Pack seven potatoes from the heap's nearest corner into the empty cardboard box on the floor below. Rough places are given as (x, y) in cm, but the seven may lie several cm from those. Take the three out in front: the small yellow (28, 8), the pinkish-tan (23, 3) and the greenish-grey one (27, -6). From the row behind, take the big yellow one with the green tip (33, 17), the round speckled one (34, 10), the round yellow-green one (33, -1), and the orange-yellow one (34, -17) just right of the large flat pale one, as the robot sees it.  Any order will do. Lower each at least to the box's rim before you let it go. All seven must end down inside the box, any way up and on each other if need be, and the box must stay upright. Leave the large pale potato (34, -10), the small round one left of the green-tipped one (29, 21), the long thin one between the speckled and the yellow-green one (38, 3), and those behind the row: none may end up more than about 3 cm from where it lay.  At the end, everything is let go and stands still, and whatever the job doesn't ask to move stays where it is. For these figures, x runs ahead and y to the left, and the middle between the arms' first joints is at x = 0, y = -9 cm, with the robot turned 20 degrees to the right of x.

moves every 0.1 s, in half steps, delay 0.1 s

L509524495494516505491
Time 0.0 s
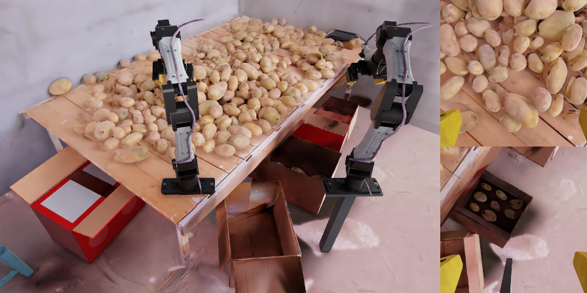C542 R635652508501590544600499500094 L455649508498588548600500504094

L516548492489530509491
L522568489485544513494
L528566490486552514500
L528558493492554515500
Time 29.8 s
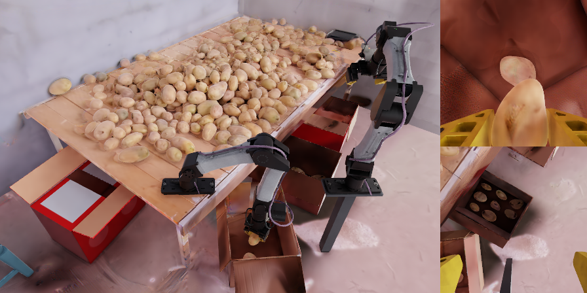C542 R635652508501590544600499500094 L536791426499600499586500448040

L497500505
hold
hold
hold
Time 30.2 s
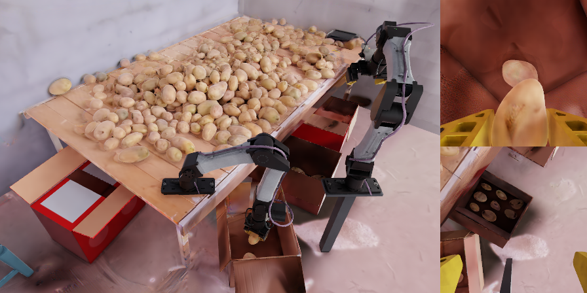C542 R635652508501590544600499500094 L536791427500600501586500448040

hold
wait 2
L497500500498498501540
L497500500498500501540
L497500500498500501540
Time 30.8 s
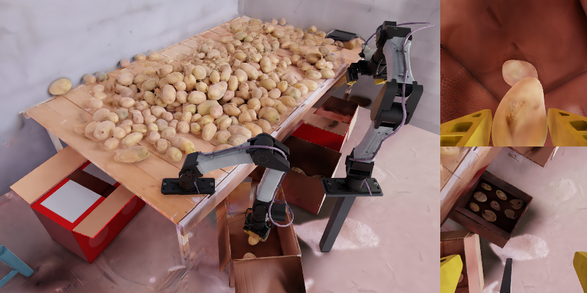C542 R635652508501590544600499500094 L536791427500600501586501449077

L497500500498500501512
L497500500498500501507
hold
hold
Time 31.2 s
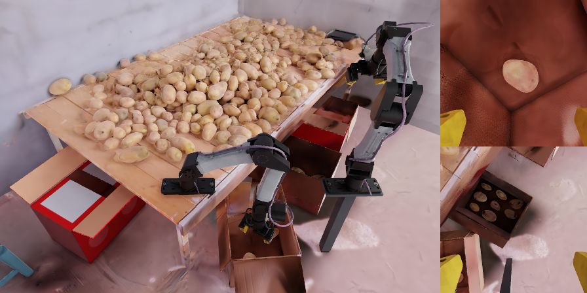C542 R635652508501590544600499500094 L536791427499600501586501449088

hold
hold
L497452500
L497402500
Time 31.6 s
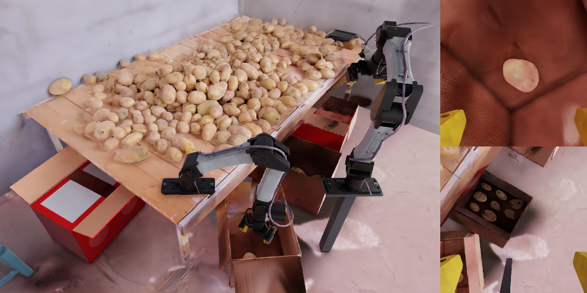C542 R635652508501590544600499500094 L535791427498600500586501449088

L504356502498490501500
L520334502497482500500
L521336506497470503500
L493344516497462513500
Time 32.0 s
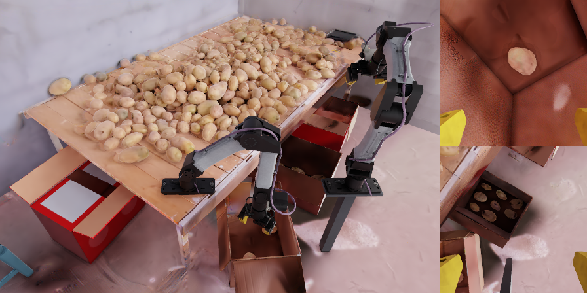C542 R635652508501590544600499500094 L537767427500600499588500453088

L465350524498458523500
L453350528496456527500
L449348532496456527500
L454344535496456524500
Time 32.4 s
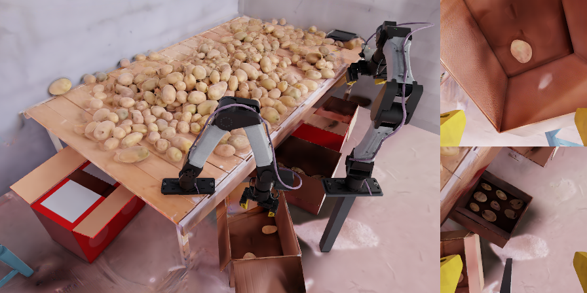C542 R635652508501590544600499500094 L534745431492600496596506472088

L452344540495456522500
L445346543495458522500
L436352551496458524500
L429356556496458524500
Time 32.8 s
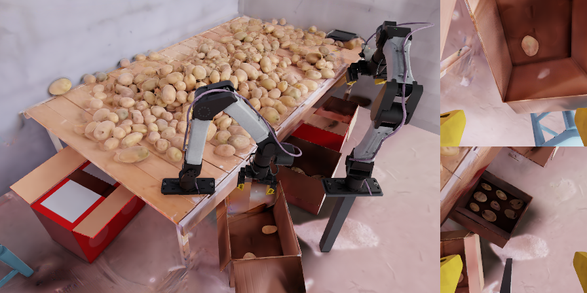C542 R635652508501590544600499500094 L529722438487599492599513493088

L421362565496460524500
L415368570494460524500
L408378577494462524500
L402386579494466521500
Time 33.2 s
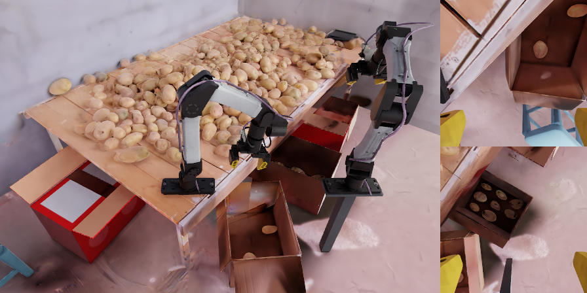C542 R635652508501590544600499500094 L520704451481597486596522517088

L405408571494474518500
L412426563497480515500
L421438555499486514500
L427448556500488513500
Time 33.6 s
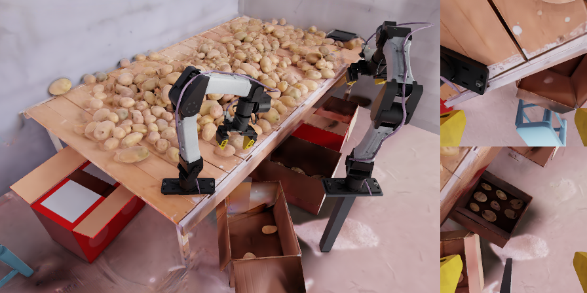C542 R635652508501590544600499500094 L508694463477595478589530533088

L426454558500486510500
L425460560502486512500
L422468559499486514500
L419476556500488513500
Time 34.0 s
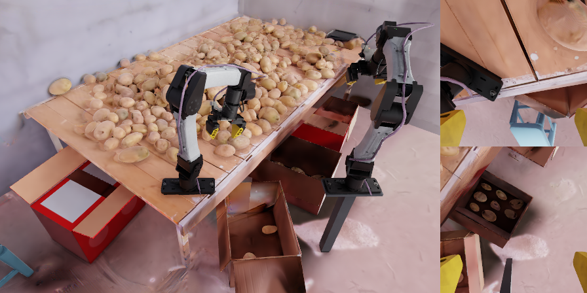C542 R635652508501590544600499500094 L498690474478595476584531545088

L437480534497494513500
L458480512498502510500
L476480496496506508500
L484478493498506507500
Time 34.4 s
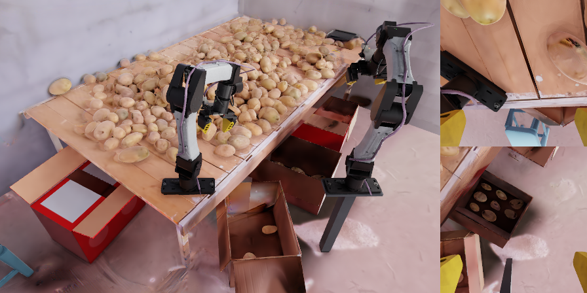C542 R635652508501590544600499500094 L492690479477594475581533549088

L485478492498506507500
L485480492498504507500
L484482490496502508500
L484484484494502508500
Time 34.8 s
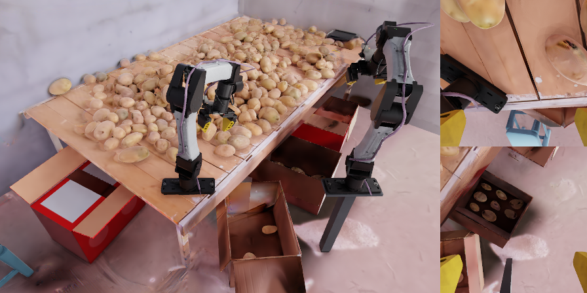C542 R635652508501590544600499500094 L492689480476594477582532548088

L485486482492500506500
L485488479492500506500
L487488477491500505500
L487488477491500505500
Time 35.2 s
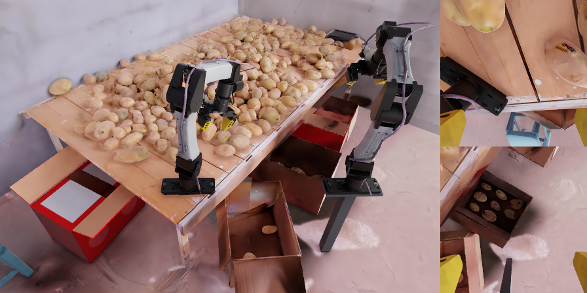C542 R635652508501590544600499500094 L492689481476595478582532548088

L487488477491500505500
L487488477489500506500
L487490477489500506500
L487490477489500506500
L488490479489500506500
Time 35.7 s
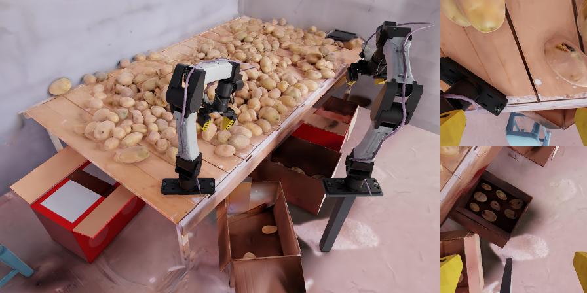C542 R635652508501590544600499500094 L492688481476595479582531548088

L462502492488492510500
L438512507485484513500
L419520518483478517500
L413530523481476518500
L417538525480480519500
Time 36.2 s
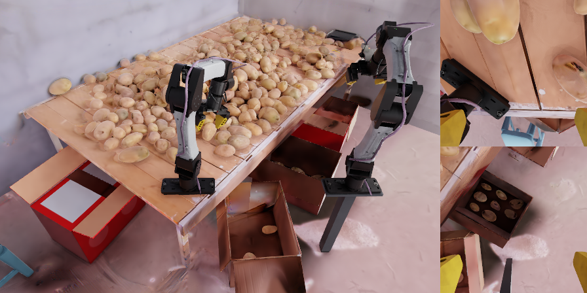C542 R635652508501590544600499500094 L483690485476593473574536556088

L419540528483480517500
L426538530486482514500
L436536532490484513500
L448532535495488509500
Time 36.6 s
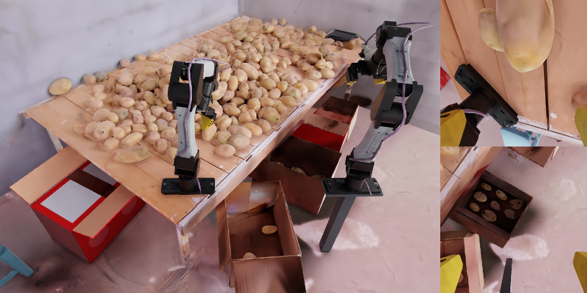C542 R635652508501590544600499500094 L470694488473588461564547561088

L460528536499492508500
L466526534501492507500
L473526533502494506500
L480524529504496505500
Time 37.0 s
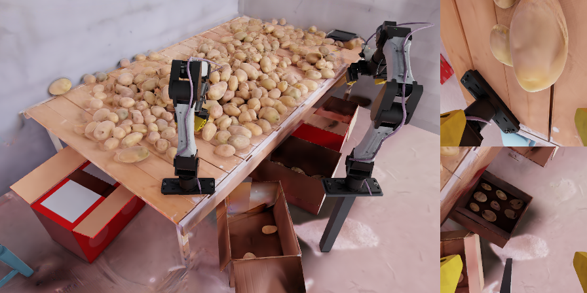C542 R635652508501590544600499500094 L465696490472586457559550563088

L483524527504496505500
L483524527505496503500
L480526529505494503500
L480528529504494505500
